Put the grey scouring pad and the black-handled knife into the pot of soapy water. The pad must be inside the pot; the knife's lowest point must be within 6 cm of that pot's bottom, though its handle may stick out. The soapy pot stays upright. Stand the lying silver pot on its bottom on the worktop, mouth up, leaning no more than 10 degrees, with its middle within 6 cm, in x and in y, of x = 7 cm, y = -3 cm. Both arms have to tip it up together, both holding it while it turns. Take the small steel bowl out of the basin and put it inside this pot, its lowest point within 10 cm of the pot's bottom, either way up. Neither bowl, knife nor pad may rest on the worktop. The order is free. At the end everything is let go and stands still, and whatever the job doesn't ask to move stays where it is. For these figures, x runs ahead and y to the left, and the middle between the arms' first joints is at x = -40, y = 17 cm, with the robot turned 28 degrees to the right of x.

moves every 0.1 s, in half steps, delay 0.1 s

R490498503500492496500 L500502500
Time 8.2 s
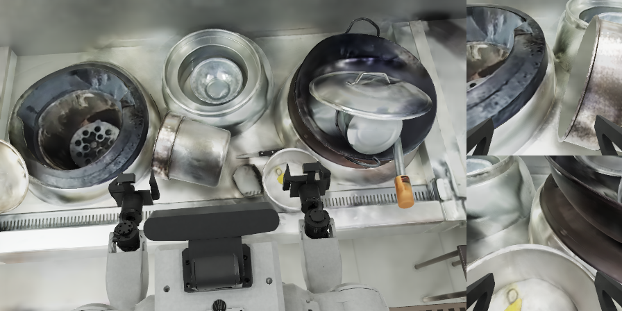C567 R553788369494536593600499507089e559778211 L430784361496534594600499505089e444778203

R481494509501486492500 L498502498
R465488515501472482500 L500504496502502500500
R452482521502462474500 L500504496
R448478524502458474500 L502508494502502500500
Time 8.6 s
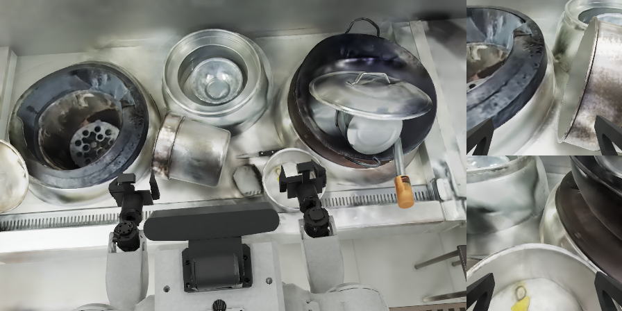C567 R545788370480538590596491525089e567778214 L430784362497533594600499504089e444778203

R470482520501470480500 L500508494
R468482520503470480500 L502508494502502502500
R475488516503478484500 L500504496
R463486517501470482500 L502508494502504500500
